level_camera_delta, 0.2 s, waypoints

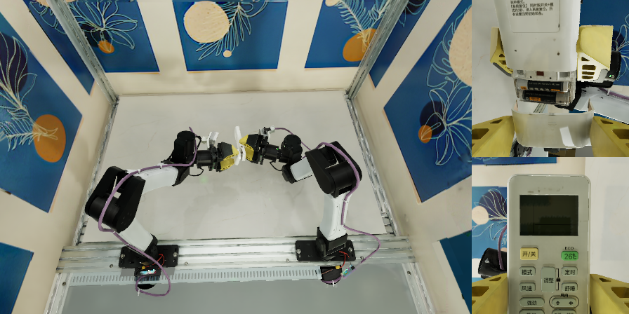R 16 805 531, -97 -2 25, -2 100 0, 54. L -12 790 474, 96 21 17, 21 -98 2, 53. Camera 956, -1 86 51, 100 1 0

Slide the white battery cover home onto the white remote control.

R500500500500500500460 L509501510499495499459
